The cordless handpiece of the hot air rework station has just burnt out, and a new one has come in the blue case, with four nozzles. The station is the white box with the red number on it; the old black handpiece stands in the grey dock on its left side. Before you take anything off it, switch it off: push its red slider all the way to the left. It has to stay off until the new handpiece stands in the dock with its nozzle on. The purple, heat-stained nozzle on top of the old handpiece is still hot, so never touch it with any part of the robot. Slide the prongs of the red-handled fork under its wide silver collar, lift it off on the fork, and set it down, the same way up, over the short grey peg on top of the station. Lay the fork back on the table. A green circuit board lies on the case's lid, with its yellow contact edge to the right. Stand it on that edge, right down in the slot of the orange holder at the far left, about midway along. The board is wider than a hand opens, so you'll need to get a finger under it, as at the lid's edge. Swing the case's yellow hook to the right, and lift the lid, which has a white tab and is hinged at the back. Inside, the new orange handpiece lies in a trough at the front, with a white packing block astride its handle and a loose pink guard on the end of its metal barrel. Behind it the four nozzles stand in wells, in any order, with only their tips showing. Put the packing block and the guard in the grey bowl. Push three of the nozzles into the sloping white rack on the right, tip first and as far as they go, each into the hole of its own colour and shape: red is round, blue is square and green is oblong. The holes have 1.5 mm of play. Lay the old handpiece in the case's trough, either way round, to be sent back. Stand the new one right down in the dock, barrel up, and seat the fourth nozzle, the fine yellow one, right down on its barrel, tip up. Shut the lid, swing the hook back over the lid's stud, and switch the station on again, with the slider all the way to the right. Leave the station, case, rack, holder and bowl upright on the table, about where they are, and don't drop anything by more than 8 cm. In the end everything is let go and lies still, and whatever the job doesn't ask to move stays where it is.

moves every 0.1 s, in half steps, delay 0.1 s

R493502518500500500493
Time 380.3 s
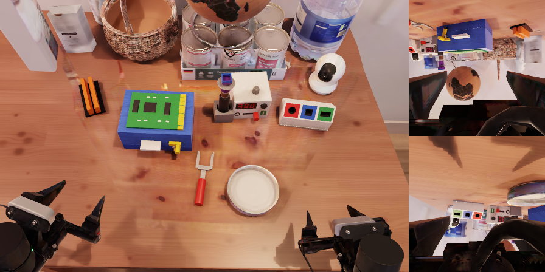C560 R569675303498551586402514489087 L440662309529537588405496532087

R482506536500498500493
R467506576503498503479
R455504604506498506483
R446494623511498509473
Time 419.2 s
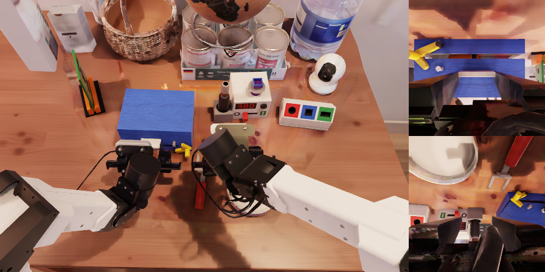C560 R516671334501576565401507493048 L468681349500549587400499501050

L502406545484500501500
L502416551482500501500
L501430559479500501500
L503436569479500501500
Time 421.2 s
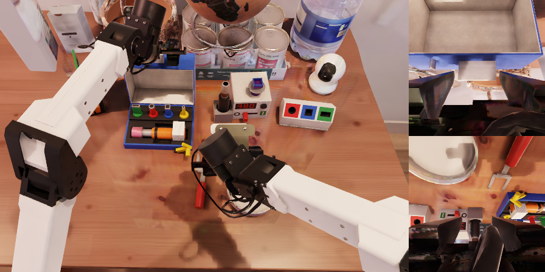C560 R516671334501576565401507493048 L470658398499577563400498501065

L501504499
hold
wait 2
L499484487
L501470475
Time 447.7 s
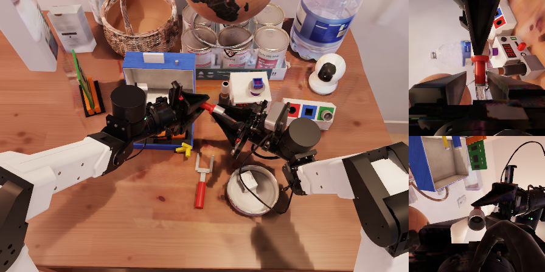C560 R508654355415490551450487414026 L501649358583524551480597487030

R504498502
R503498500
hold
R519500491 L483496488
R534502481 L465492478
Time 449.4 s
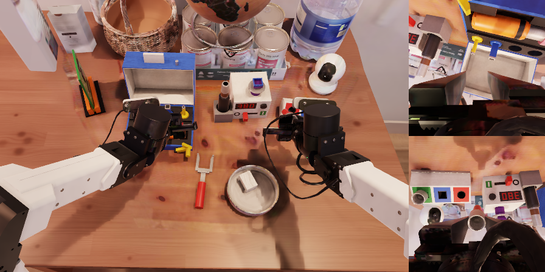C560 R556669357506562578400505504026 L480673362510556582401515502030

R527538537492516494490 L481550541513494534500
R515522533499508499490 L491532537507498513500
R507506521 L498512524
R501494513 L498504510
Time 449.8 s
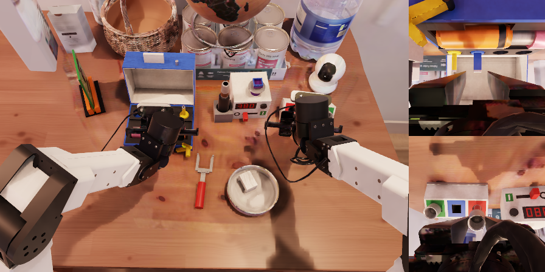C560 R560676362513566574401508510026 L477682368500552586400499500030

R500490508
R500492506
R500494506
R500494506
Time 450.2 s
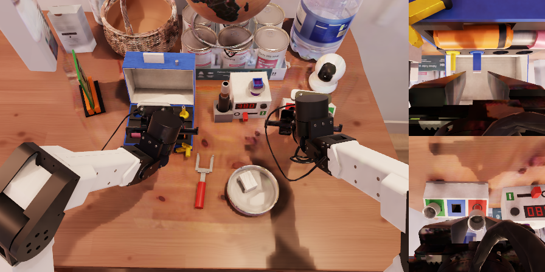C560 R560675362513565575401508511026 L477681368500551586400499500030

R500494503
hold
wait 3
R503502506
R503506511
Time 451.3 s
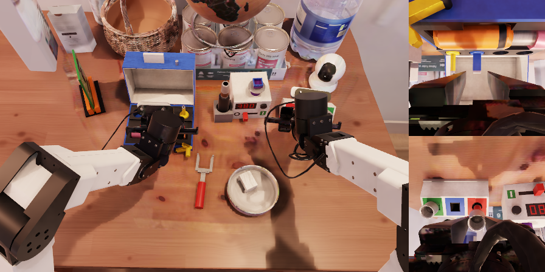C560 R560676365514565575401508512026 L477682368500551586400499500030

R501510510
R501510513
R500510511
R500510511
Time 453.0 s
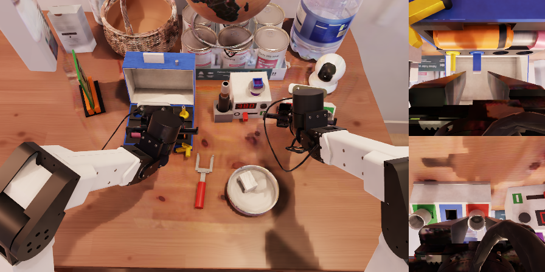C560 R561681371514565575401507512026 L477682369500551586400499500030

L502524540
L500520541
L504510524
L501502507
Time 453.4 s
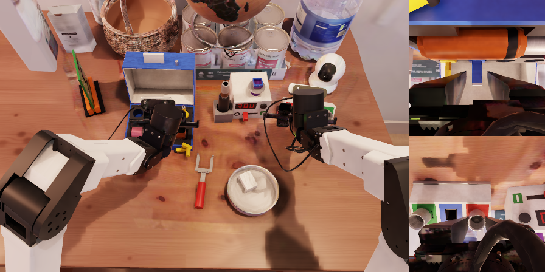C560 R561681371513565575401507511026 L477687376500552585400499500030

L501498501501500501476
L501498501501500501476
L501498501501500501489
L500498500500500500494
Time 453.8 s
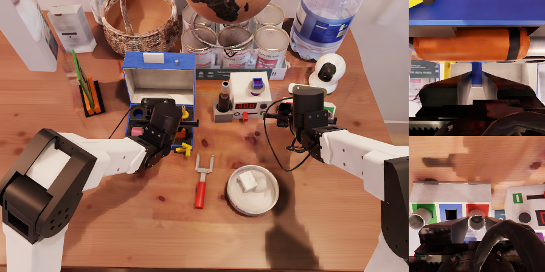C560 R561681371513565575401507511026 L477687377500552585400499500013

L500498500500500500494
L500500500500500500494
hold
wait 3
R499500499501500499514 L500484500
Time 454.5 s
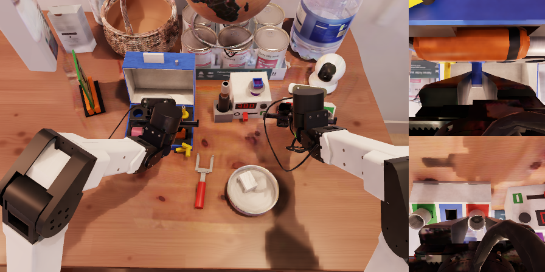C560 R561681371513565575401507511026 L477687377500552585400499500013

R499500499501500499511 L500468500
R500500497500500500506 L500442500
R499504496 L500426500
R496490479 L507426493496502487490
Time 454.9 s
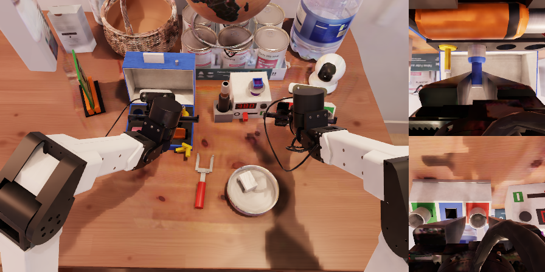C560 R561681372514564576401507512036 L477679377500552586400499500013

R494474462 L514434486491504476490
R481456454506492503500 L532450472479510449490
R471452450510486507500 L546460461471514426490
R442452456522464517500 L556464455465516411490
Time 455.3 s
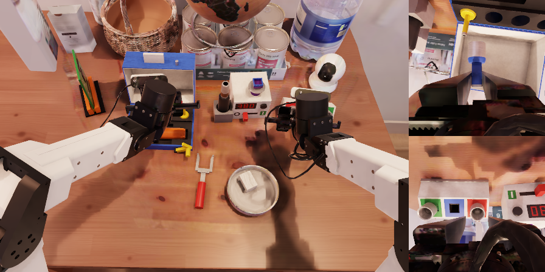C560 R559675363510563577400506508036 L483665373520557580404527504013

R415448465535444528500 L560464453465516409490
R393440469544428535507 L560464453463516409490
R389432468550424538507 L560458456464516407490
R389428465551422539506 L560450456467514407490
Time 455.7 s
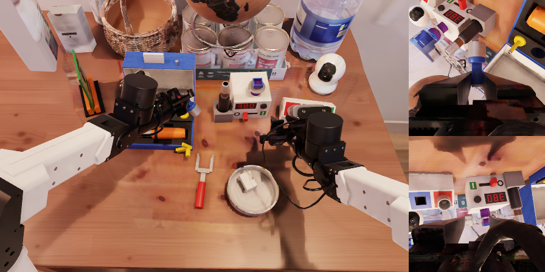C560 R545669358473545585404489474040 L491659365554553565429571501013

R388426461553422541500 L559446458468514409490
R393430458550424538500 L546452467476512426490
R401432454549428536500 L532460478484510446490
R426444463538446528500 L517476489491506470490
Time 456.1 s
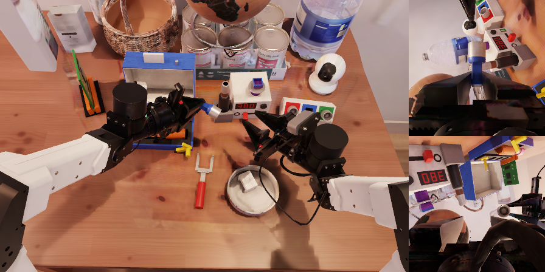C560 R526660354428509568431483429044 L500652358580530552471595489013

R450456471526462519500 L509484495496504487490
R475474485512480510500 L503492497
R489488491504492504500 L501494499
R496496496 L501494499
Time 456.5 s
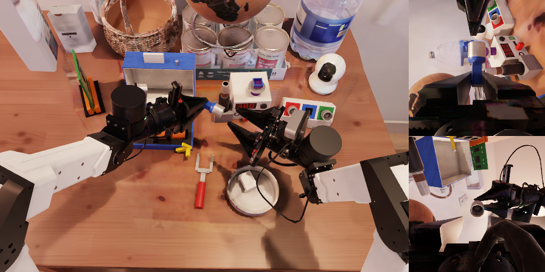C560 R517654351415491552449489415044 L501650358582525551479597486013

R496498496 L501494499
R497498497
hold
hold
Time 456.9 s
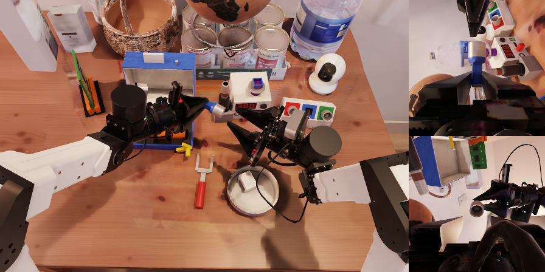C560 R517654351415490551450489414044 L501650358583525550480597486013

hold
R480500508
R463498519499498501500
R457500527
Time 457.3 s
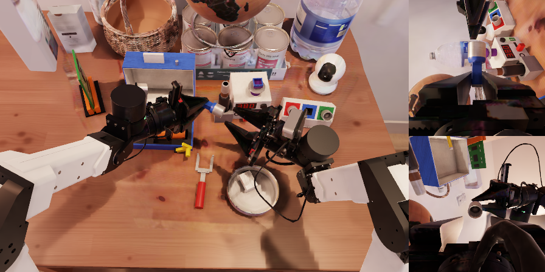C560 R513653352414489550451489414044 L501650358583525550480597486013

R460502530
R477504519
R493506510
R501504504499502501471
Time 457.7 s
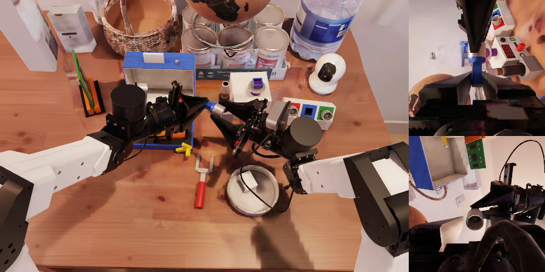C560 R508653355414490550451488414044 L501649358583525550480597486013

R501504504500502500471
R501502504500502500483
R499502501500500500490
R499502501500500500490
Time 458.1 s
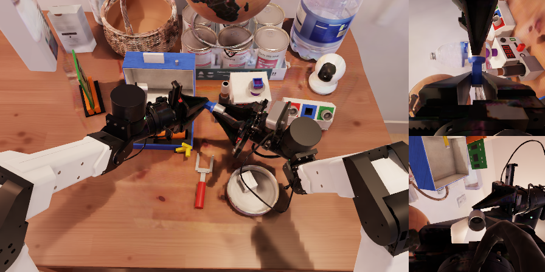C560 R508653355415490551450487414026 L501649358583524550480597486013

R500502500500500500490
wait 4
L501500499500500500518
L501502499500500500518
L501502499500500500512
hold
L499504499
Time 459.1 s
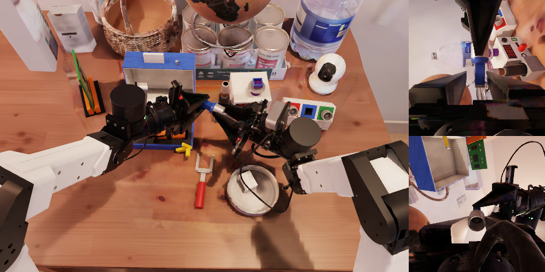C560 R508654355414490551451487414026 L501649358583524550480597487029

L499504499
L499504499
R517500492 L482500490
R534502481 L465494478
R564506483493514493490 L452496476493496501500
R582510488486526488490 L448504480486496503500
R602522505474548475490 L444530493460488508505
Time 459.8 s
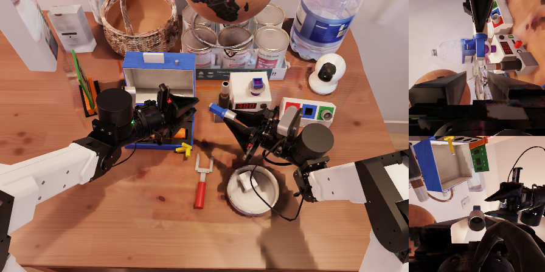C560 R517655352417494556446484417026 L494648354582525551480597484029

R614536515461562468490 L438552504437480513505
R621542520457570464490 L432570510419472517506
R623550518453572462490 L426578510411470516500
R624550514453572462490 L422582508408468516505
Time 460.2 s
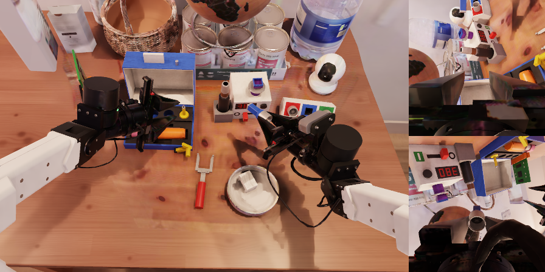C560 R541660352452528583412483455026 L481657358571554545479578441036

R627546514453572462490 L422584502406468518500
R626542516457570464490 L425582500406468518500
R623542516458568465490 L425582497406468518500
R591544529469550477490 L449578493426474515500
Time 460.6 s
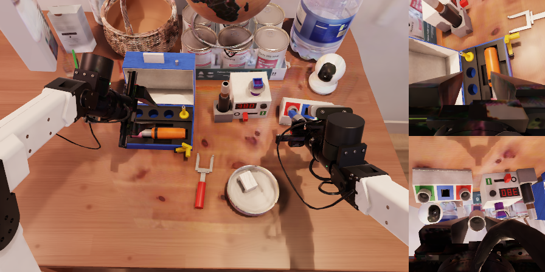C560 R563667354500558581400501500026 L467672363557580520489531406039

R563546540482532487490 L472574488445480511500
R532536542493514496490 L500558489469490505500
R516522537501506499490 L512546492486494503500
R506502527506504500490 L511526495493498501500
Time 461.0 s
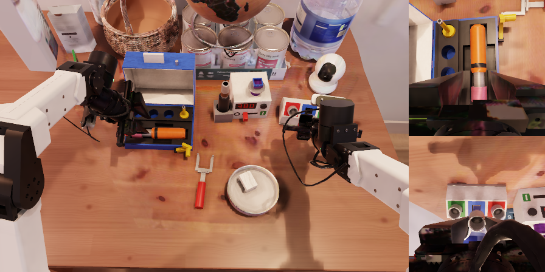C560 R570675359514566574401508512026 L465683363552585506495510401039

R504490516506502500490 L504512499
R503486511506502500490 L497506497
R503488509 L494506494
R503488509 L494506494
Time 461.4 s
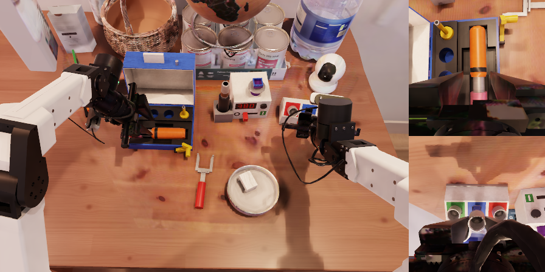C560 R570676360515566574401508512026 L466684363552585506495510401039

R503488509 L494506494
R503490506 L496506496
R501494504 L497504497
hold
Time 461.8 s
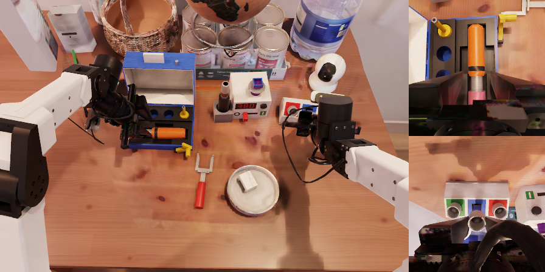C560 R570675361515565575401508513026 L466685362552586504496507400039

hold
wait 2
R501504504
R503506509
R501508510
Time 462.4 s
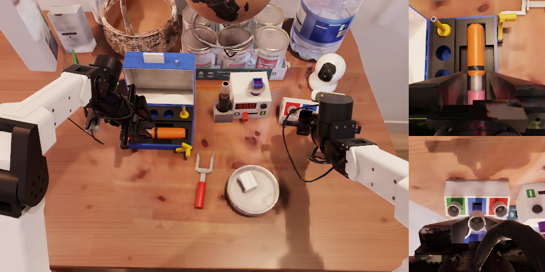C560 R571675362515564575401508514026 L466685362552586504496507400039

R501510510
R500512511
R500510508
R500500500
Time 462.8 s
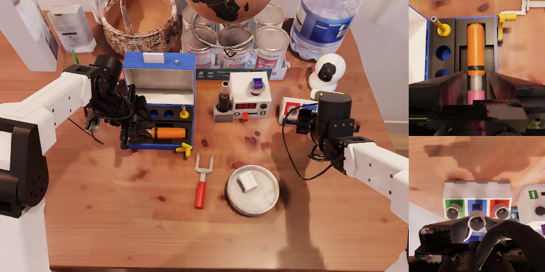C560 R571677364515564575401507514026 L466685362552586504496507400039

R500500500
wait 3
R501504504
R501508507
R503508511
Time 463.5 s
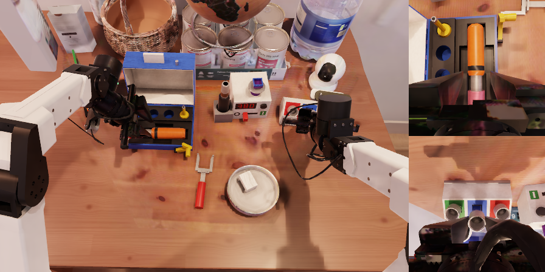C560 R571677364515564575401507514026 L466685362552586504496507400039

R501510513
R501508510
R501508510
R501508510
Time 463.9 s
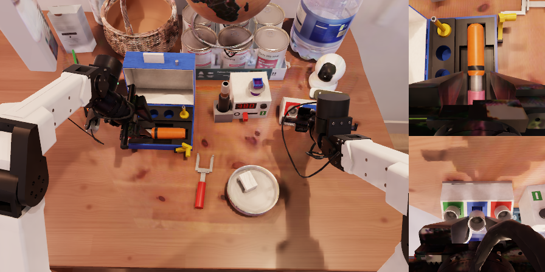C560 R571679366515564575401507514026 L466685362552586504496507400039

R501508510
R501508510
R501508513
R501506510
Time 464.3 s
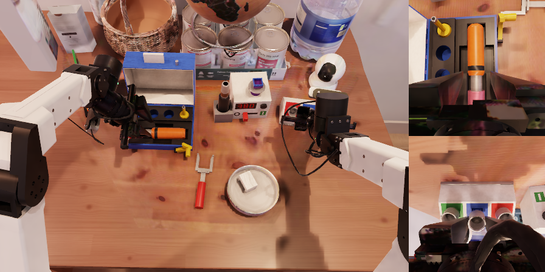C560 R571680368515564575401507514026 L466685362552586504496507400039

R500506508
R501508510
R501506507
hold
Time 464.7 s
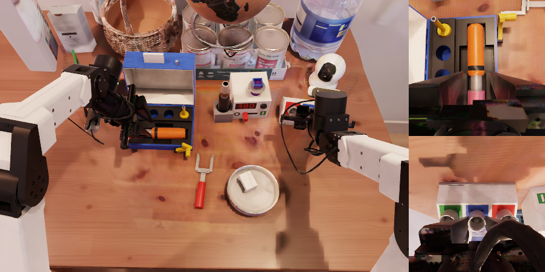C560 R572682370515564575401507514026 L466685362552586504496507400039

hold
hold
L511518500
L523536503
L530544505
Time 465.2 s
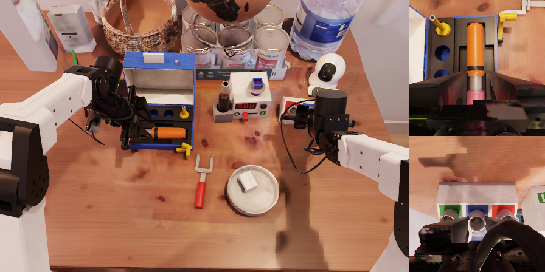C560 R572682370515564575401507514026 L467688362551586503496506400039

L528542506
L517524506
L507508504
L501502501503500500476
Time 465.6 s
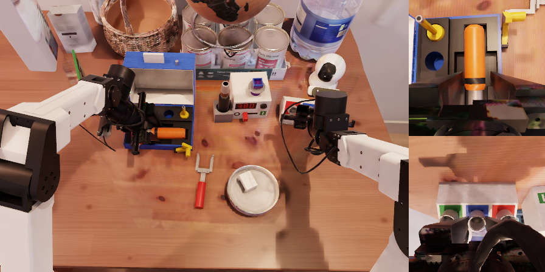C560 R572682370515564575401507514026 L471693363552585504496507400039

L501502501501500501476
L500502503501500501487
L500502500501500501489
L500502500500500500489
